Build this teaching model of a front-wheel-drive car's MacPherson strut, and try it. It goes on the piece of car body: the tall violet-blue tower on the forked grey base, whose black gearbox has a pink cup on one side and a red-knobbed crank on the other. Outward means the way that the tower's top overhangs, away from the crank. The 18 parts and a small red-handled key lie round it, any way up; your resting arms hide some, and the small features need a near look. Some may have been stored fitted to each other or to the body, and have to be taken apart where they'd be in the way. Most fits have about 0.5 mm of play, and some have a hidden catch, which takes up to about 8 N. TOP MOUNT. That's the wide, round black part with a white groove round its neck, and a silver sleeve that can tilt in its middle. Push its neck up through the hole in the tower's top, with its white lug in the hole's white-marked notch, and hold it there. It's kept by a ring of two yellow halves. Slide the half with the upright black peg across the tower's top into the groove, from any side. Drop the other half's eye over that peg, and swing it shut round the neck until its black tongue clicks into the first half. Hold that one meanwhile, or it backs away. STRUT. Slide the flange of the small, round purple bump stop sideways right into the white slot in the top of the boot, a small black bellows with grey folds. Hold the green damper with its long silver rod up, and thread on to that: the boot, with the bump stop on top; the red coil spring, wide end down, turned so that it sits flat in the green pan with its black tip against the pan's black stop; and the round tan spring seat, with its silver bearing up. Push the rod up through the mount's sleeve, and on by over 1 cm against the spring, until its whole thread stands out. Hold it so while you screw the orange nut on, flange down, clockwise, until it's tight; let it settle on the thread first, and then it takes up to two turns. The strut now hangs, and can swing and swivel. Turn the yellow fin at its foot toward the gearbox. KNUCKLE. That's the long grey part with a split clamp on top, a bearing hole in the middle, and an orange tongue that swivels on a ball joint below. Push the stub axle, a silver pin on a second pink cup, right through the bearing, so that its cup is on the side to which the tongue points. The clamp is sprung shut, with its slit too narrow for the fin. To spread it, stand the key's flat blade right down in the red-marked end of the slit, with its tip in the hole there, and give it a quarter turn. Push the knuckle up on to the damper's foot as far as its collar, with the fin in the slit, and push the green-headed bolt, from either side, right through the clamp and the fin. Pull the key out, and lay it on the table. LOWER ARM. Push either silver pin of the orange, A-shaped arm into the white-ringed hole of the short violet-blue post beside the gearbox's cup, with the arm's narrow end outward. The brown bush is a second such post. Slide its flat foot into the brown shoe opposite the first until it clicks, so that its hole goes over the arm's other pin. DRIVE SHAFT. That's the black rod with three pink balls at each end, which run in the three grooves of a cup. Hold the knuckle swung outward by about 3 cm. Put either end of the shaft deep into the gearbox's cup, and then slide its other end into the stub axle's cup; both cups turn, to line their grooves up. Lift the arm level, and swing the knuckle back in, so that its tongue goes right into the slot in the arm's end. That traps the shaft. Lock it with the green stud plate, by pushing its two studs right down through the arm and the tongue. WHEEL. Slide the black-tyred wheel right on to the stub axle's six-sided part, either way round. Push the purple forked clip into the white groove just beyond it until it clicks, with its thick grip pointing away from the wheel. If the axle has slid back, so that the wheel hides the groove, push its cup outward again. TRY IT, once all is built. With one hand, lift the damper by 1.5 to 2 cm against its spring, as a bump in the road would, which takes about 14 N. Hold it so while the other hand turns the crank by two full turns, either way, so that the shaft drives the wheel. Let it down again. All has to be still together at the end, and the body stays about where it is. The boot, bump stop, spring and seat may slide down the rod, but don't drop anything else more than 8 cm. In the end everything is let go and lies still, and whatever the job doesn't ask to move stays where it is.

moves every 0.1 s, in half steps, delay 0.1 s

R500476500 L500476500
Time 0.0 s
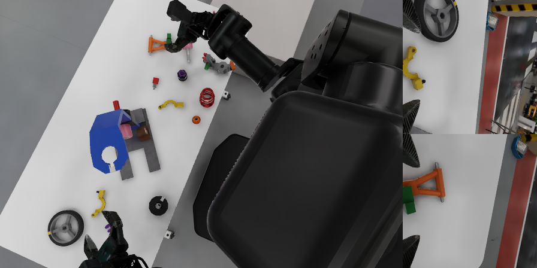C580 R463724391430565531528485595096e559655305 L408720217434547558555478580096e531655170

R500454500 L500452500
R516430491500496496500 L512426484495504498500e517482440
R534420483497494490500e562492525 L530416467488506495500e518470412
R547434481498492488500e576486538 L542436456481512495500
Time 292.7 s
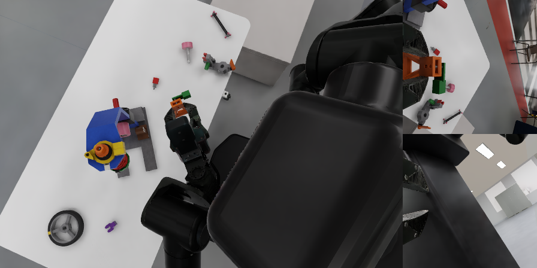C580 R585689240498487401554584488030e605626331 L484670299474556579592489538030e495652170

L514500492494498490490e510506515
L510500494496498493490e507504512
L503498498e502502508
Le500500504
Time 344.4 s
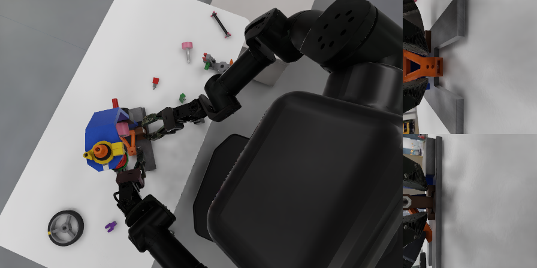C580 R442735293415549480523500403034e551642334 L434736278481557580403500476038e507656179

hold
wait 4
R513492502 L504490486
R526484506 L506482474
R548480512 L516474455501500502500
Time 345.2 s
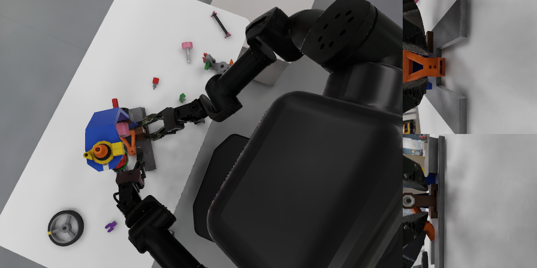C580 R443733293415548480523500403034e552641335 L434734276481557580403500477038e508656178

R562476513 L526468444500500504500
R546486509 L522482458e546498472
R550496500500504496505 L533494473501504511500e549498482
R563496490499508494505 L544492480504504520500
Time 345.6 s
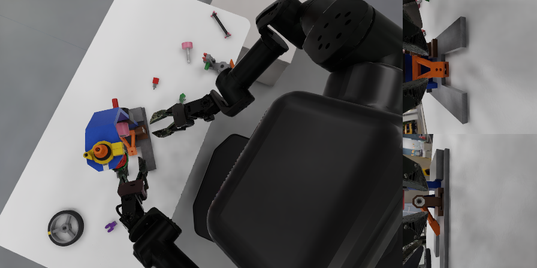C580 R452729296415549481522501403035e559637341 L438729268479556580403495478038e516656170

R579504486499506494500 L556500473503506521500
R580506496501506493500 L554500474503506521500
R581506505500508491500 L550498479503506521500
R576504508501508493500 L549500482503508521500
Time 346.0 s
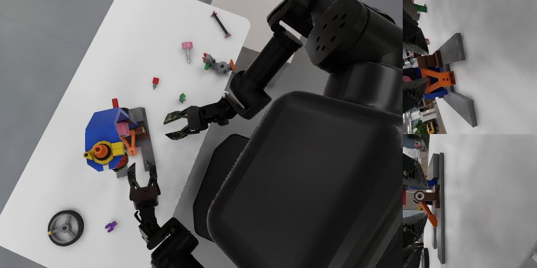C580 R466729295416552486516500401038e566634343 L446727265473549583404479481038e524654164

R571502520499506494505 L543496483501508522500
R569502533498508492505 L536496482501506522500
R568504544501510493500 L533492486503506521500
R565504544501508493500 L531494485503508521500e497488470
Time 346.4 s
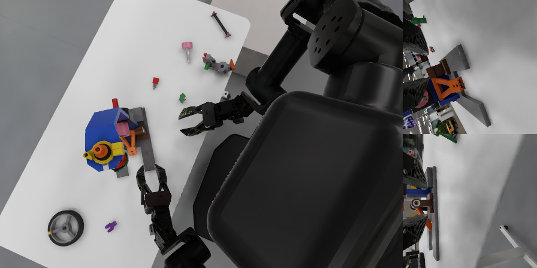C580 R479729300417555491510499401042e573630346 L453724262468542585409462485038e528652159

R564506545500508491500 L527492487503508521500e492488470
R561504548501508493500 L527494487501508522500
R563502547501508493500 L525490491501506522500
R566504548501508493500 L524490489501506522500
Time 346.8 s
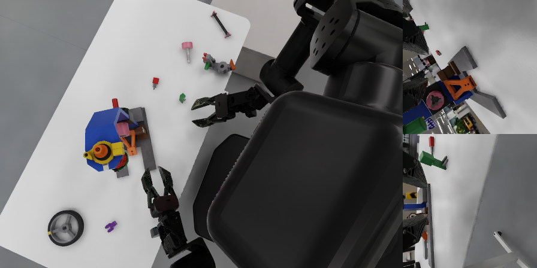C580 R491729309419558495505498400043e578624349 L458722260466534588416447488038e527650154

R563504547501508493500 L519488489503508521500
R563506547500510491500 L519490489503508521500
R564504549501510493500 L517490489501506522500
R565502546501508493500 L517488490503506521500
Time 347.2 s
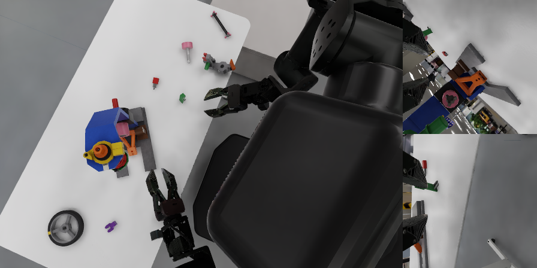C580 R502729318421561500498498400043e583618352 L462719258465526590426433491038e527649151

R566506548500508491505 L520488491504506523500
R564504549501508493505 L519488489502506524500
R564504549501508493500 L519488489501506522500
R566506548500508491500 L519488489503508521500
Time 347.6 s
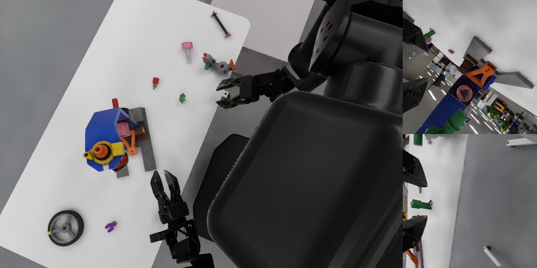C580 R514729328424564505492498400047e586613353 L465716257465518592439421492038e526648150

R564504549502508492500 L518486492504508523500
R563502547502508492500 L516488491502506524500
R563504547501508493500 L516486491501506522500
R564504549501508493500 L517486490503506521500
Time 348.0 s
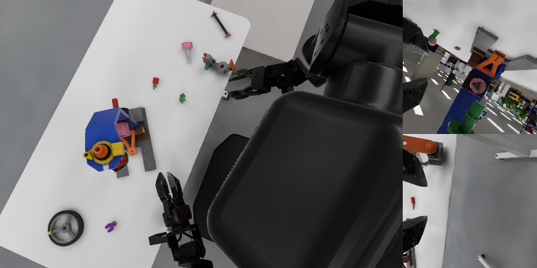C580 R525730337427568510486499401047e588609354 L469712255467510594453412493038e525647148

R564504549500510491500 L517486490504506523500
R530502559500512491508 L518488492502506524500
R496500566501512490508 L519486489503506526500
R477496558501510493506 L516486491503506521500
